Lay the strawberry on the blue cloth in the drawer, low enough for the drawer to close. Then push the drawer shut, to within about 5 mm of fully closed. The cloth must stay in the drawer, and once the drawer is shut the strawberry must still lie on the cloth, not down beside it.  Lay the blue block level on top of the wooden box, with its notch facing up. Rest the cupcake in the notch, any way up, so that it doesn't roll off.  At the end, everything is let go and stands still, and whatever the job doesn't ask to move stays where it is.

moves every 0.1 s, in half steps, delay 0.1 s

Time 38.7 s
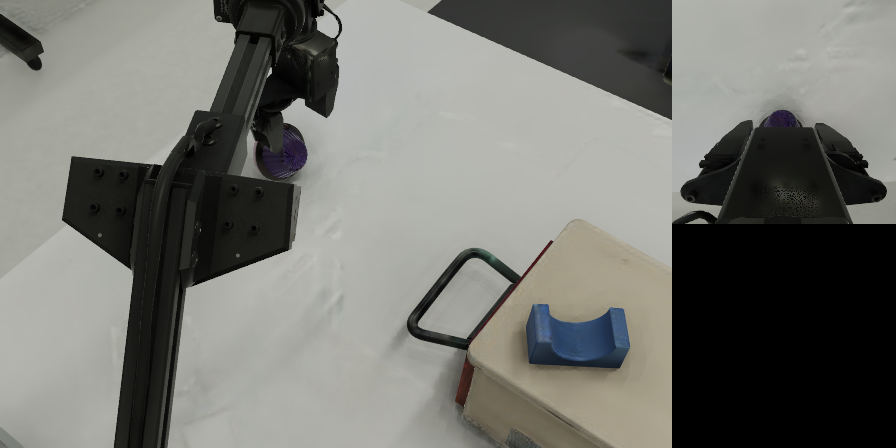C552 R489636379499600498567502574050

R496520500
R498520498498504498500
R496518498
R496512500
R498508500
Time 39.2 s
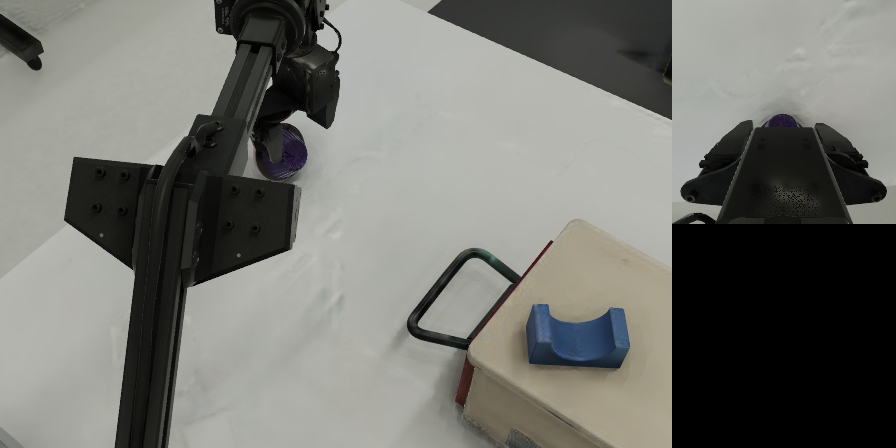C552 R489639379499600498569502572050

R498506500
R498504500
R498506500
R496506500
hold
hold
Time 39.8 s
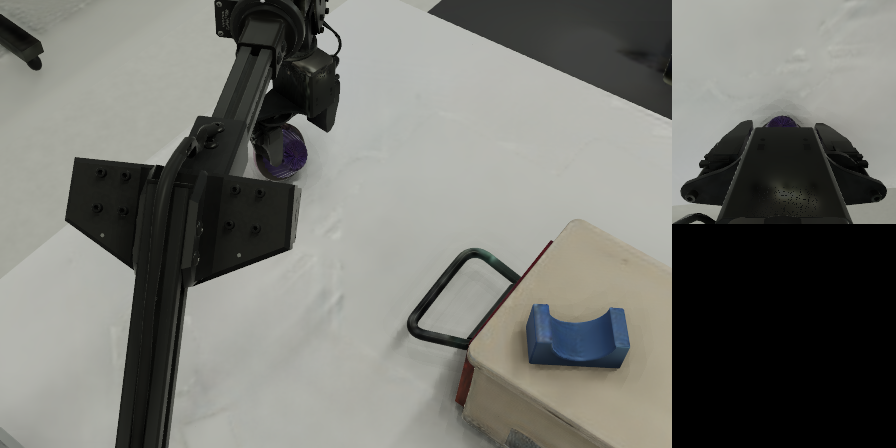C552 R489640379500600498569502572050

hold
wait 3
R500516500500504500500
R504528500
R504530496
R504520496
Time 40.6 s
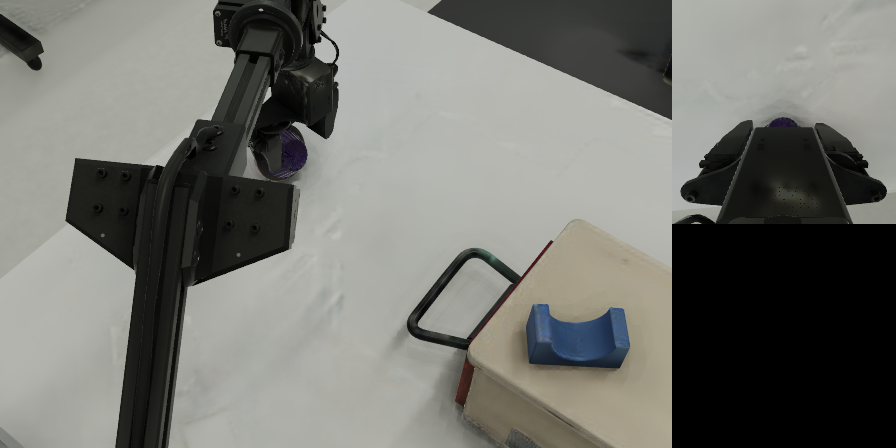C552 R489643379500600498570501571050

R502514498
R504514500
R504516498500502500500
R502516498
R504514498
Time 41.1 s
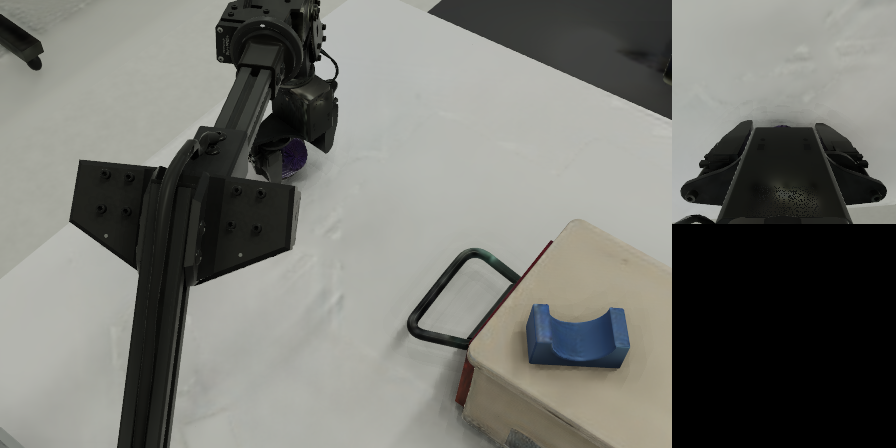C552 R489647379500600498571501571050

R504514498
R504508498
R502504498
hold
hold
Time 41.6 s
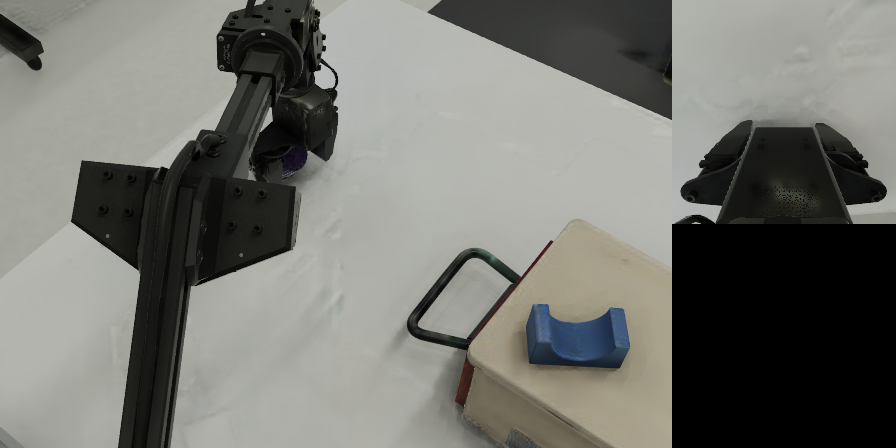C552 R489649379500600498571501571050

R502500500500500500494
R502500500500500500494
R502500500500502500487
R502500500500500500487
R502500500500500500487
R502498500500500500487
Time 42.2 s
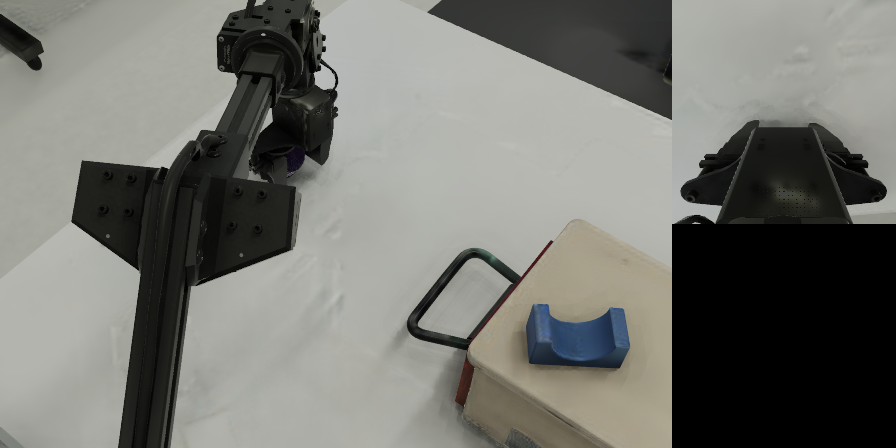C552 R489649379500600498571501571039

R500500500500500500494
R500500500500500500494
R507472489500500500494
R516444480500500500504
R536434454502512500500
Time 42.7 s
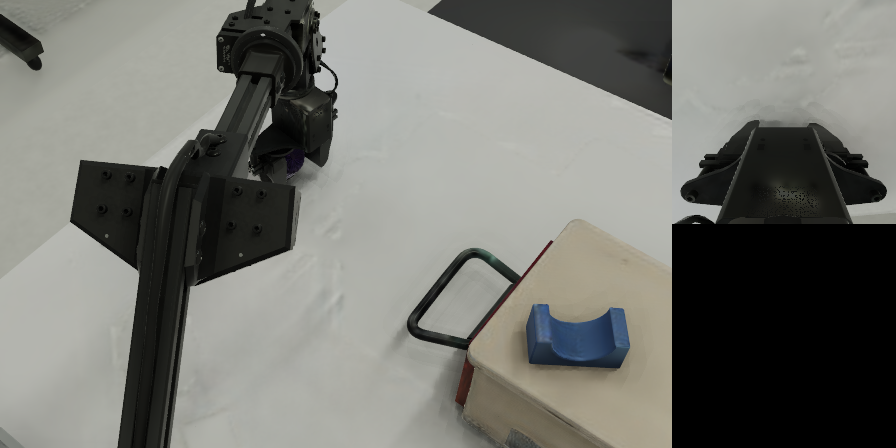C552 R489648378500600497571502570038

R556428434504526500500
R558440434504528500500
R553450443504526500500
R543458450504522502500
R525470471504514500500
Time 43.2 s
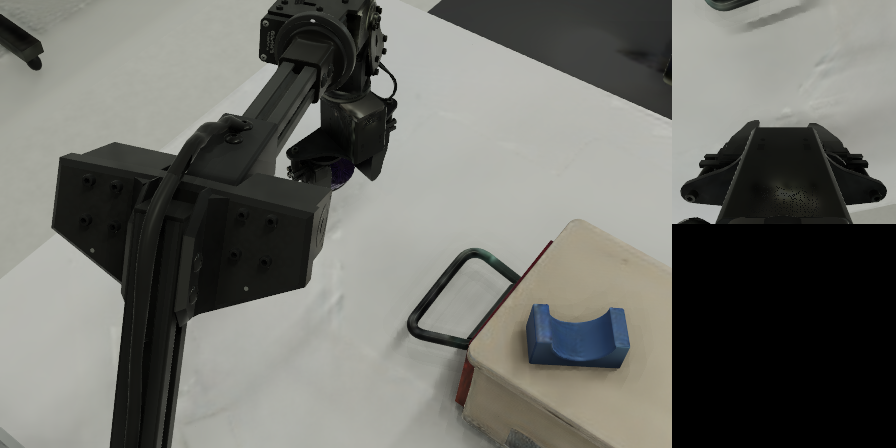C552 R500636363500600497582502558038

R529470469504516500500
R534466456504518502500
R539458448504522502500
R531470467504516500500
R527472467504514500500
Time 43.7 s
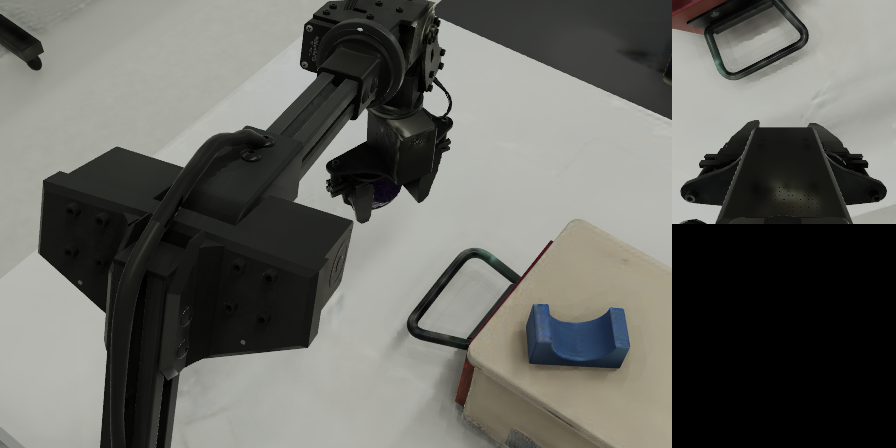C552 R509629353500600498589501546038

R532468457502518502500
R539458448504522502500
R529470467504518502500
R525474465502516502500
R530468455502518502500
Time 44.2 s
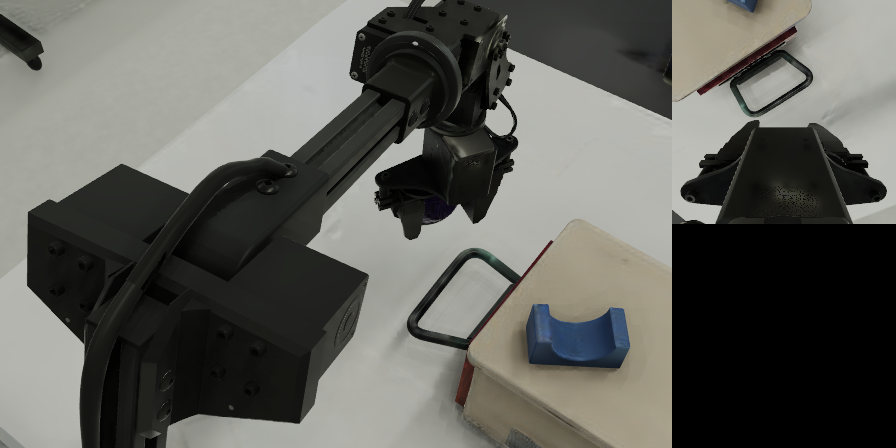C552 R516624345501600500594499534038

R537460446504522502500
R525472465504516502500
R523474464502516502500
R530468455502518502500
R537460446504522502500
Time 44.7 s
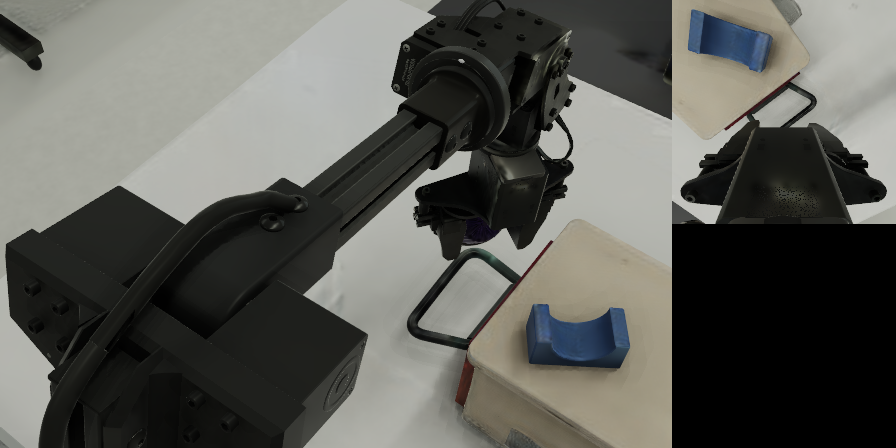C552 R523618335500600500598500522038

R525472463504516502500
R521476466502516502500
R528474457502518504500
R530470455504520502500
R523476468504516500500
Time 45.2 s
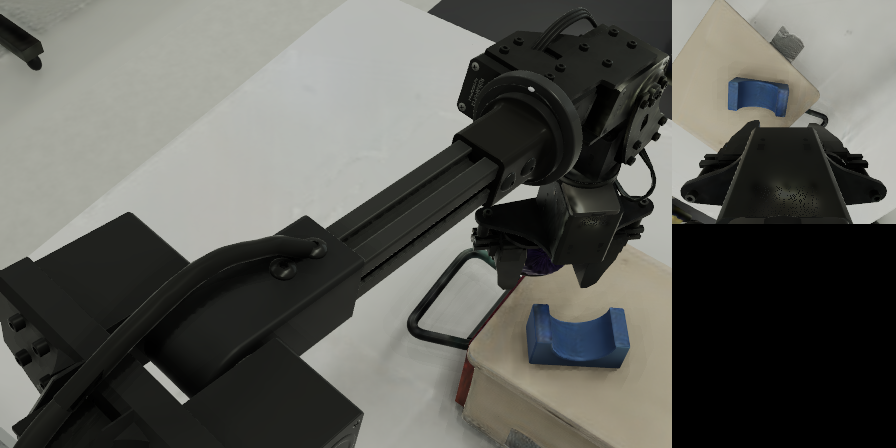C552 R531612324499600500600501506038

R516488476504510500500
R514496477502508502500
R516496476504510502500
R512496481504508500500
R507498489
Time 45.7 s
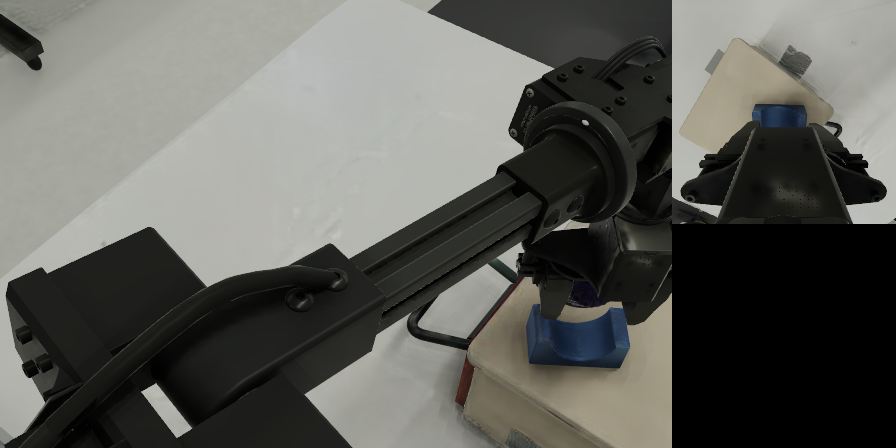C552 R536611318499600501600501496038

R501502494
R500506496
R500510496
R502510498
R502510498
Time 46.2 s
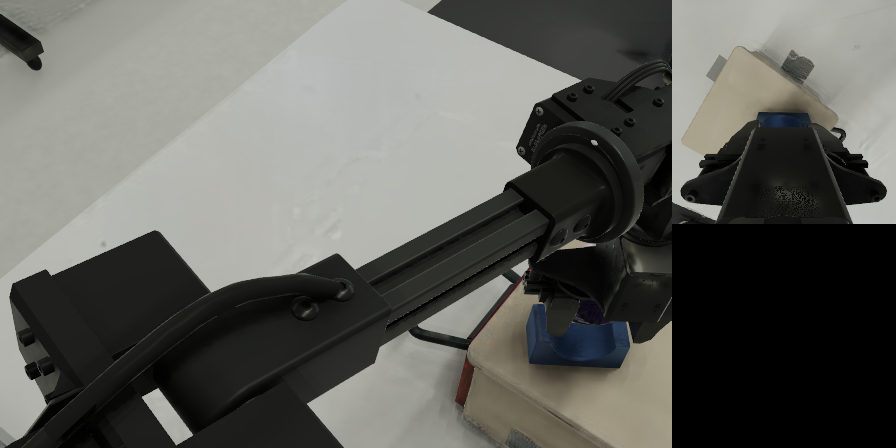C552 R536613316499600501600501496038

R500506498
hold
hold
hold
hold
hold
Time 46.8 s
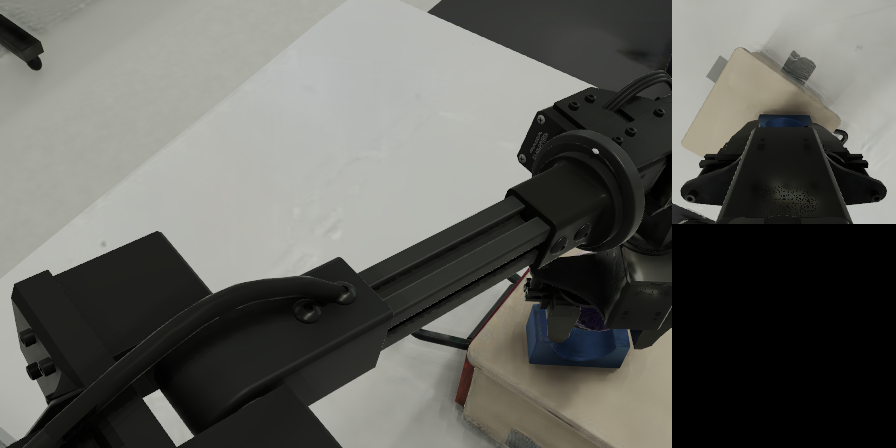C552 R537614316499600501600501496038

hold
hold
R500506500500504502500
R500512500
R500516498500504500500
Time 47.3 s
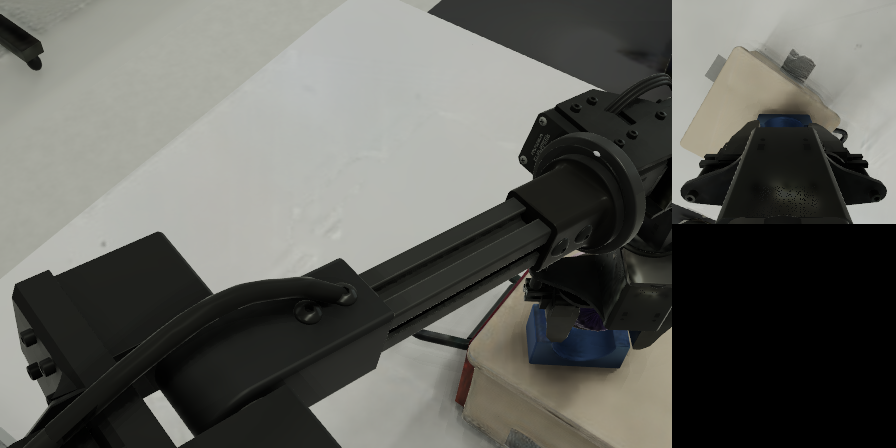C552 R537614316499600502600501495038

R500514498
R500514498
R500514498
R500510498
R500506500
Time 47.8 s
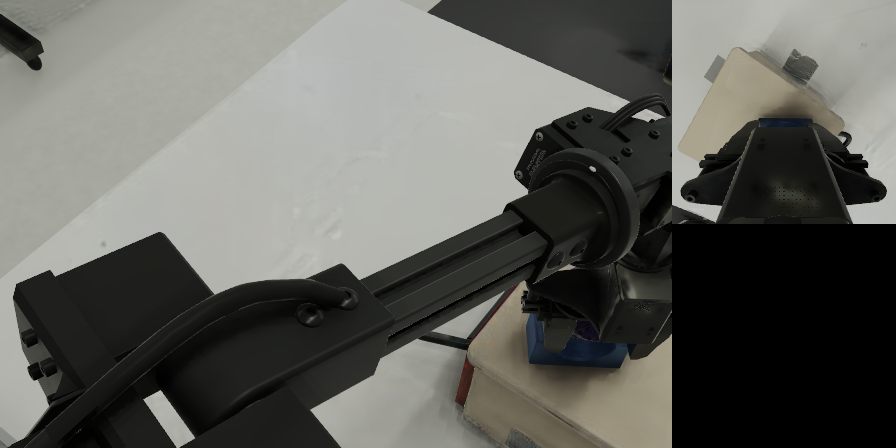C552 R537617316500600503600500495038

R500504500
hold
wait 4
R500502500500502500514
R500502500500502500513
R500500500500502500509
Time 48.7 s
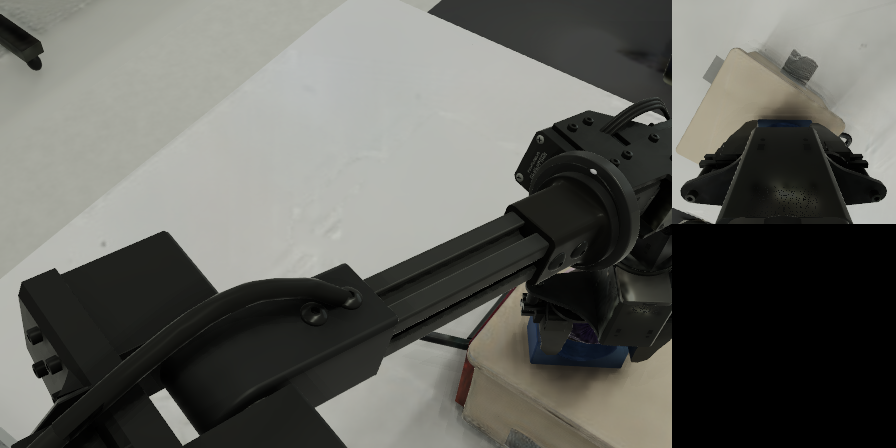C552 R537618316500600503600500495042

hold
hold
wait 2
R498472500
R498444500
R502410500
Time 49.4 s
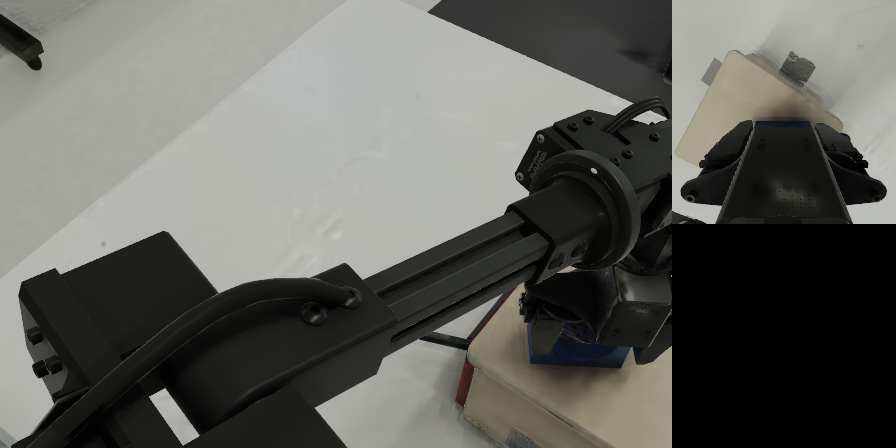C552 R536616315498600501600502494050

R502386502503498494500
R502424502503498494500
R502466502503500494500
R500490500
R500492500
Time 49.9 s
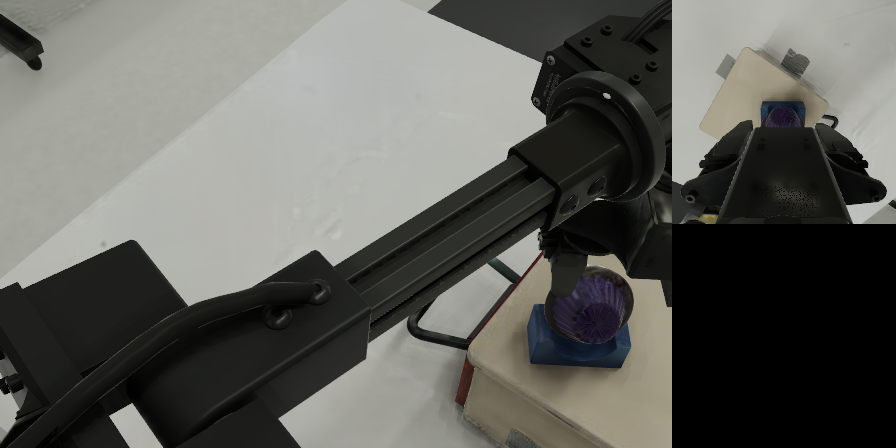C552 R536602316499600503600501494050

R500494500
R500494500
R500494500
R500496500
hold
R500496498
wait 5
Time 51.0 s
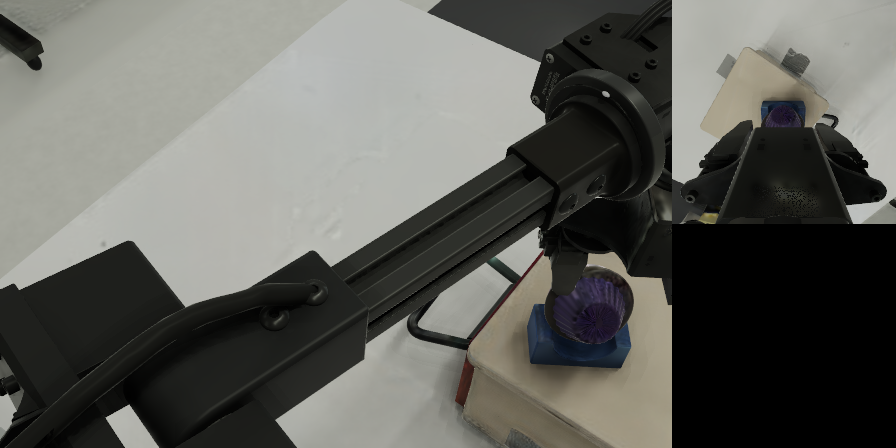C552 R536601316500600503600501494050

hold
hold
hold
hold
hold
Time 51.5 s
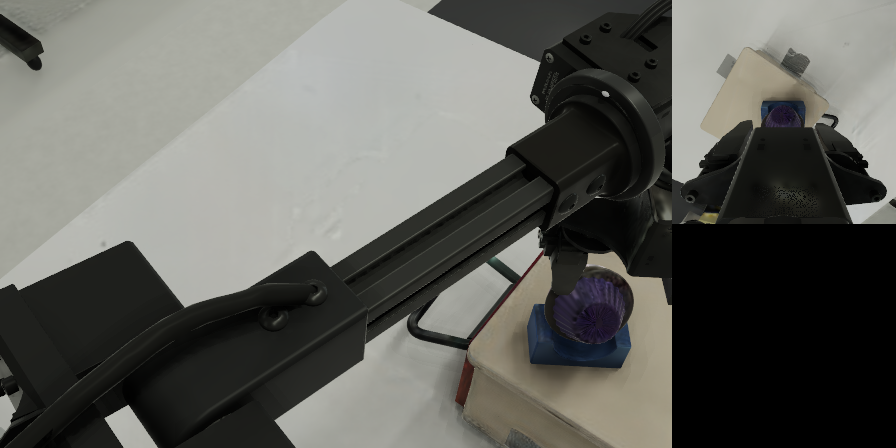C552 R536601316500600503600501494050

hold
hold
hold
hold
hold
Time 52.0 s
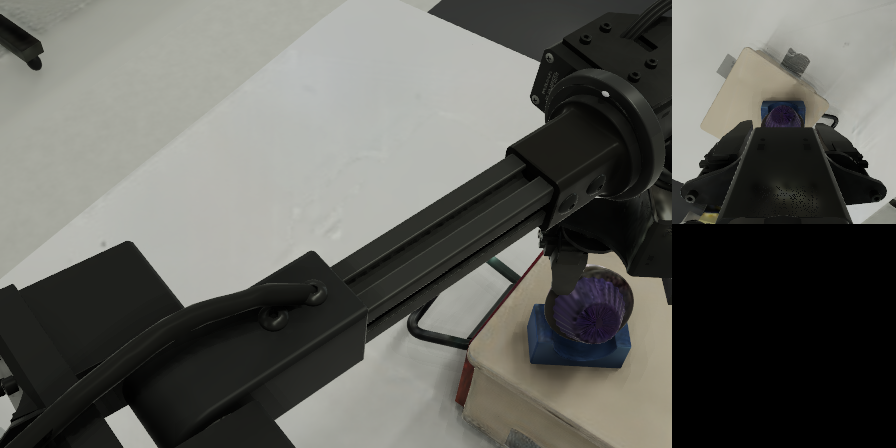C552 R536601316500600503600501494050

done
